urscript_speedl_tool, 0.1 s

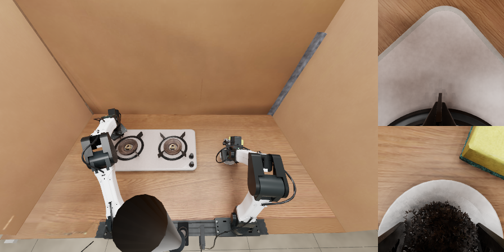R 260 809 450, 4 87 49, 99 -9 10, 62. L -461 779 566, -30 92 25, 65 1 76, 3. Camera 834, 1 76 65, 100 -1 0

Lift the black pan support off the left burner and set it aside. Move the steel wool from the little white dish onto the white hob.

speedl(in_tool([0.000, 0.000, 0.000, 0.00, 0.00, 0.00]), a=5) # right
rq_move(85) # right
speedl(in_tool([0.053, 0.003, -0.095, 0.02, -0.04, 0.01]), a=5) # left
rq_move(255) # left
